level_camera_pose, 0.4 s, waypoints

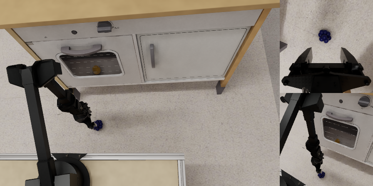R -284 860 260, -1 100 8, 41 8 -91, 56. Camera 1020, -9 92 39, 100 10 0
R429715315499600508541508409056

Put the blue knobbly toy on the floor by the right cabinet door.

R426735316499599510550509414056
